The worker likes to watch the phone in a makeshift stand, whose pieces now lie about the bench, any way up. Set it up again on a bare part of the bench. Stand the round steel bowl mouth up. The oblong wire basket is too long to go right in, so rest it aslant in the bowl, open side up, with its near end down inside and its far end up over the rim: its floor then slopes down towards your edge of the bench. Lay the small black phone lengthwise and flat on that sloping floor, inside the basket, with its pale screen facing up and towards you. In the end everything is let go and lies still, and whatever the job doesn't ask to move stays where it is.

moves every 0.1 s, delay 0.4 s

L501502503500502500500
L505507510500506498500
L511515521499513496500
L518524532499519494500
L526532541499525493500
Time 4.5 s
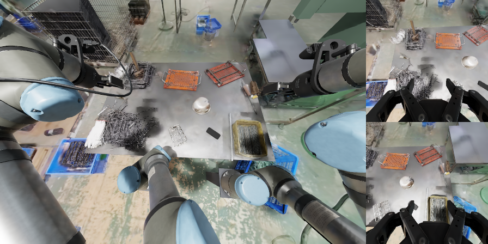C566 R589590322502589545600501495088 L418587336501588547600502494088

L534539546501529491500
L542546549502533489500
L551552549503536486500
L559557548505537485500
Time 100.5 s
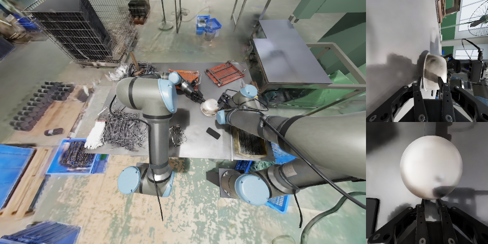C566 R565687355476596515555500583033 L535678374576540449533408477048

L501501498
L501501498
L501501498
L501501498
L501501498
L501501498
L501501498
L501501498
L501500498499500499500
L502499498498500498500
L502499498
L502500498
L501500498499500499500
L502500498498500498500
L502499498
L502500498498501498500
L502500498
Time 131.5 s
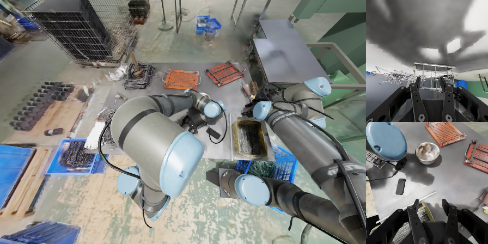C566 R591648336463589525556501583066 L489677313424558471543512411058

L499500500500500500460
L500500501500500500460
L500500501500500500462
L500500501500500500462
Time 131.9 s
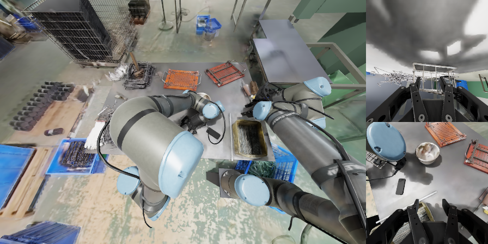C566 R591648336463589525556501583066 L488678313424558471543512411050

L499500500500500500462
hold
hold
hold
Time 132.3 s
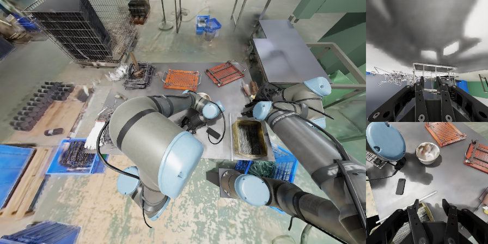C566 R591648336463589525556501583066 L488678313424558471543512411039

hold
L500494500
L500488500
L500483501
L501483501
L501483501
L501484500
L500484500
L500484500
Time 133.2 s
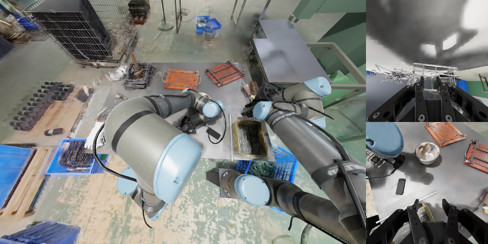C566 R591648336463589525556501583066 L488674313424558471543512411039

L500483500
L501483500
L501483500
L501484500
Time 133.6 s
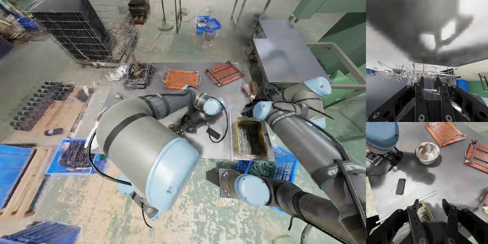C566 R591648336463589525556501583066 L488668313424558471543512411039

L500484500
L501484500
L501484500
L501483500
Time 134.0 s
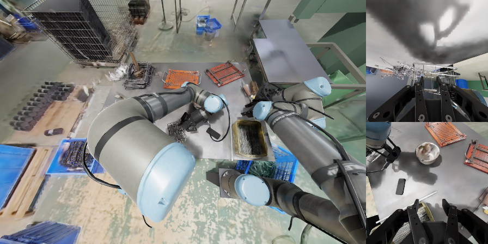C566 R591648336463589525556501583066 L488662313424558471543512411039

L500483500
L501484500
L501491500
L501496500
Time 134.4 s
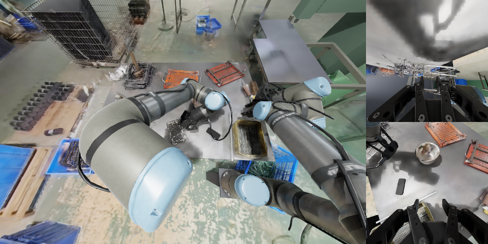C566 R591648336463589525556501583066 L488656313424558471543512411039

hold
hold
L499499500500498498490
L494498498498494494490
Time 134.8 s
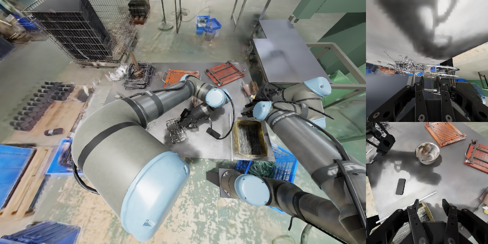C566 R591648336463589525556501583066 L488651313424558471543512411039

L488496496495489487490
L484494495492486479490
L485491496492483471490
L488489499495482465490
L492486504499482461490
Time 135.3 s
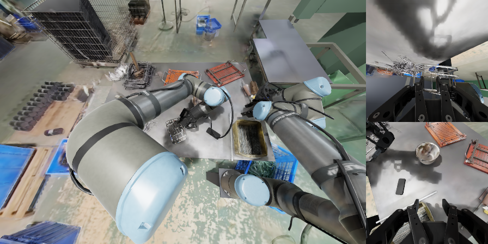C566 R591648336463589525556501583066 L487651312428561467548509413039

L495482511504485459490
L497478518509487459490
L498475524515490461490
L497473527519492465490
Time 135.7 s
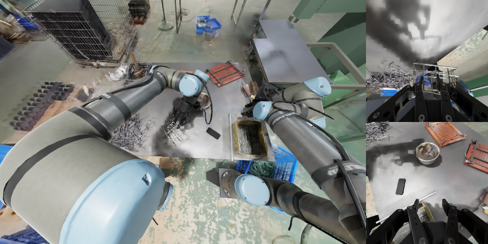C566 R591648336463589525556501583066 L482647311464579450563481425039

L496473528521494470490
L494474526520496476490
L494479521517497483490
L496486513511499490490
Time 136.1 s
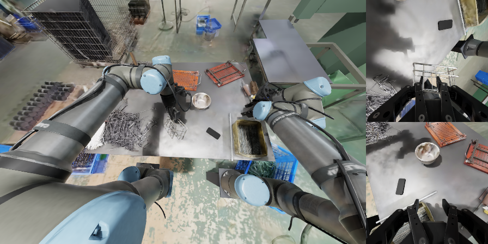C566 R591648336463589525556501583066 L481639318515590460559459430039

L498495506504499496490
hold
hold
hold
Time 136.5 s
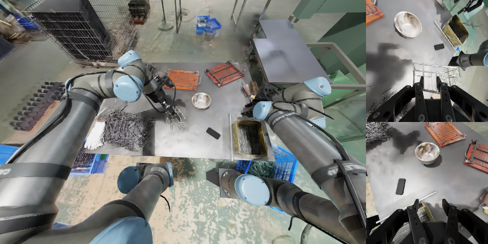C566 R591648336463589525556501583066 L479630327542589484551462423039

hold
L500504501502500499490
L499513504505499497490
L499526507510499493490
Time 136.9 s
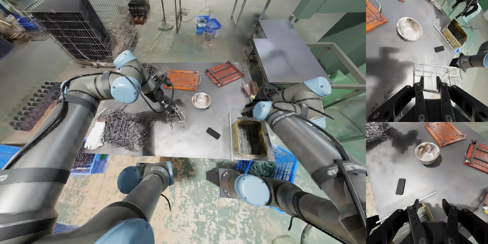C566 R591648336463589525556501583066 L479629328544589486551462423039

L498536508515498491490
L498542507519499489490
L498542505521498490490
L498539502521499491490
L500532499520499493490
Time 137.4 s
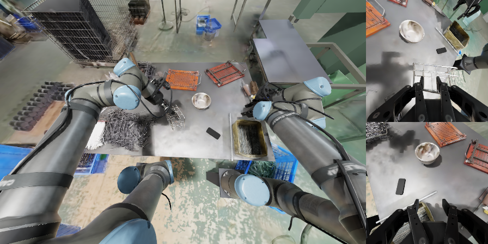C566 R591648336463589525556501583066 L478636329549587493550466420039

L501525497516500495490
L501515497511500497490
L500507498505500499490
hold
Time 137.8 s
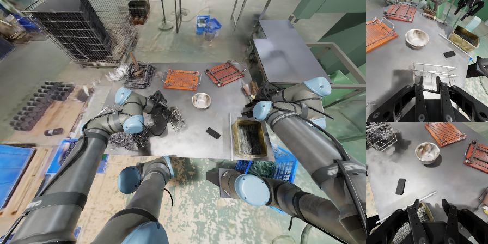C566 R591648336463589525556501583066 L477650331559579516548482414039

hold
hold
hold
L501506500
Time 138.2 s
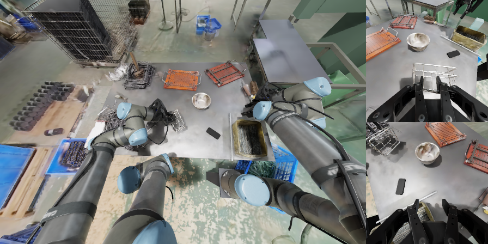C566 R591648336463589525556501583066 L478655330561575526548491413039

L501512500
L501517499
L500517499
L500517500
L500516500
L500512500
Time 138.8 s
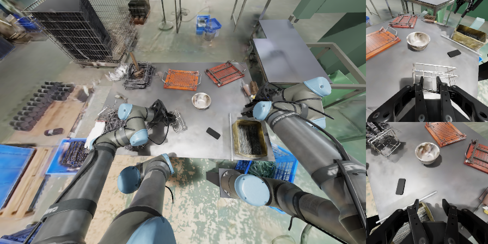C566 R591648336463589525556501583066 L478658330561575526548491413039

L500512500
L500513500
L500512500
L500509499
